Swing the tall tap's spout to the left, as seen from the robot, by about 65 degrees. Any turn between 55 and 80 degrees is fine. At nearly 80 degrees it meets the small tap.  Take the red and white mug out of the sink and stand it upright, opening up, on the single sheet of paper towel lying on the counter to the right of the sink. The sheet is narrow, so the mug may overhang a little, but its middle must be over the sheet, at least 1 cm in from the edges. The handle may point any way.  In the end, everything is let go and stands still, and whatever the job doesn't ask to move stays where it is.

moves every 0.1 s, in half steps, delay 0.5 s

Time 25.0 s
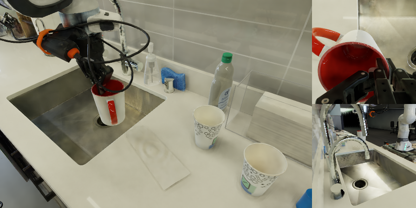C539 R459587376501600500423501563006e382472298

hold
hold
R522504487
R545510473
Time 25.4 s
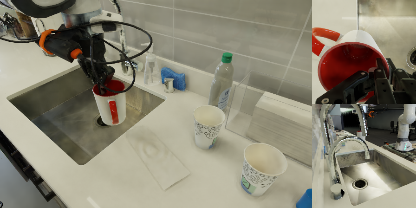C539 R459588377500600500422500563006e383472299

R568518458
R585524451
R589528453
R591530456
R590532458
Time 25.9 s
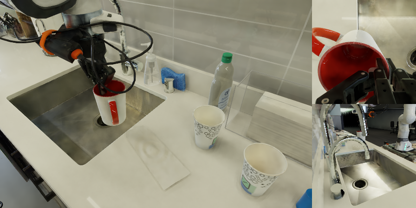C539 R460588376500600500423500563006e384472299

R587530461
R571540471
R555548480
R538552490
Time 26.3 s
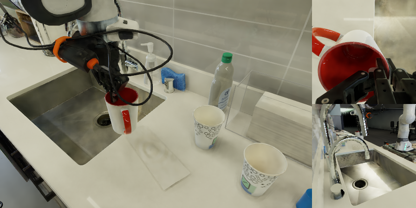C539 R470591369499600500423499564006e388473299

R524540496
R516536499
R513530500
R511528501498498495494
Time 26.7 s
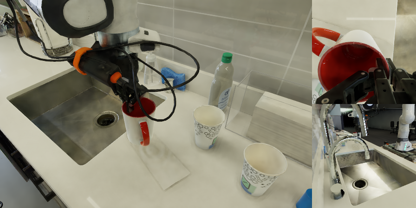C539 R481595362498600501424498565006e396475300

R510528498
R510524498
R508524497
R507524499
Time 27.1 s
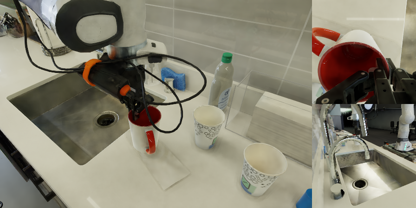C539 R483601362498600501423498564006e400476300

R507526499
R505520498
R505516498
R505510498498500495494
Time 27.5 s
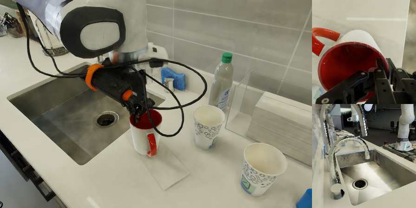C539 R483604362498600501423498564006e402477301

R506508496498500495494
R506506496498500495494
R506506496498500495494
R503506499
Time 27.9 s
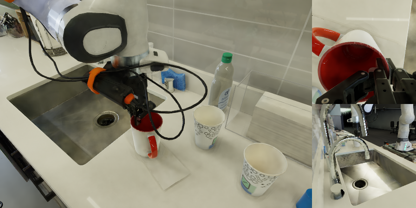C539 R484606362498600501423498563006e404477301

R498506499
R495506502
R493504501
R494502499
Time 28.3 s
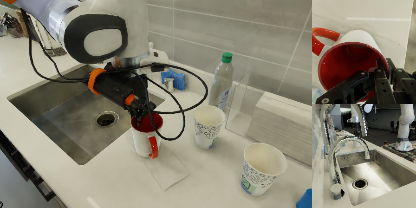C539 R484606362498600501422498563006e404477301

R495500497
R495500497
R496500496
R496500496
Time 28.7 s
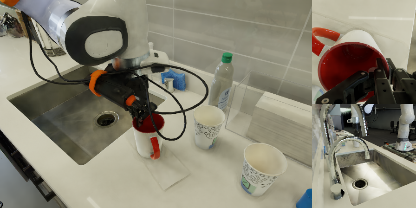C539 R485607362500600500423500563006e404478302

R496500496
R496500496
R496498498500500500532
R496498498500500500532
R498498499500500500530
R500500500500500500521
R500502500500500500513
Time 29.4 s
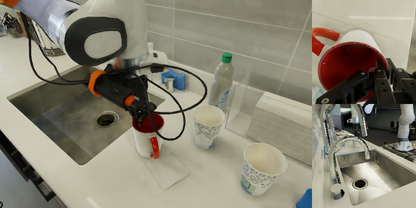C539 R485607362500600500423500563006e404477302

hold
hold
hold
hold
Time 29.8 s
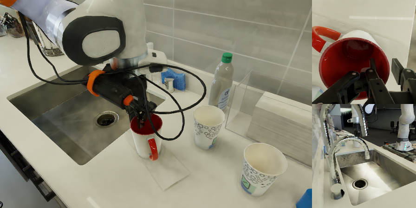C539 R484606361500600500423500563034e403477302

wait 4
R501478503
R501456503
R498420499
R492388494
R479380483
R469382473
R471420477
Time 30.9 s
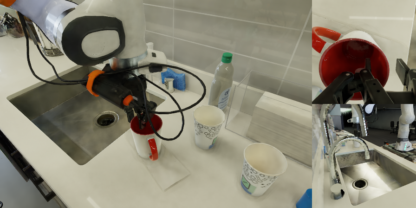C539 R484606361501600500423501563038e403477301

R478454482502496505500
R482484487502496505500
R485500490501496507500
R487502494501496507500
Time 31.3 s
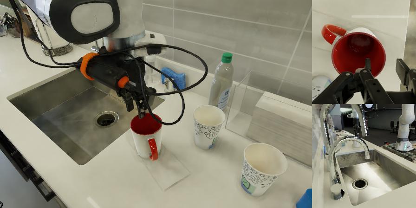C539 R484591360502600500424502565038e395474299

R488500496501494507500
R493496496502496505500
R497496496
R501494498
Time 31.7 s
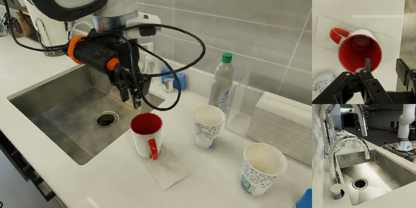C539 R482586358503600500424503565038e389473297

R501494498
R502496501
R502496501
hold
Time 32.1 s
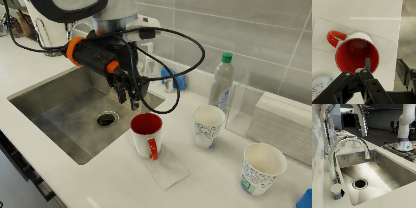C539 R481586358500600500423500564038e389473297

hold
hold
hold
hold
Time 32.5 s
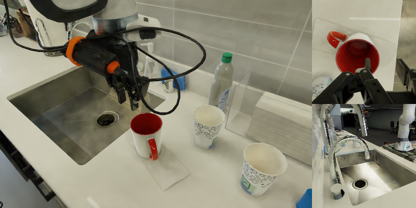C539 R481586357500600500423500564038e389473297

hold
hold
hold
hold
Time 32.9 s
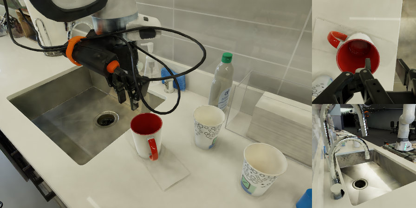C539 R481585357500600500423500564038e388473297

hold
hold
hold
hold
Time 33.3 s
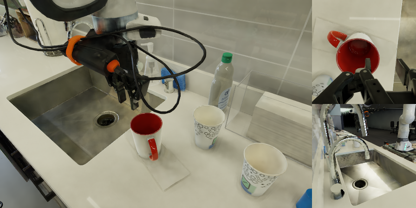C539 R481585357500600500423500564038e388473297

hold
hold
hold
hold
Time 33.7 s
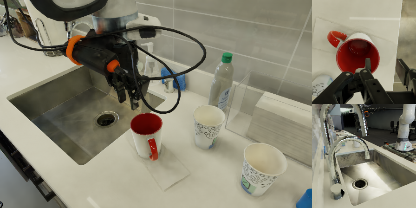C539 R481585357500600500423500564038e388473297

done
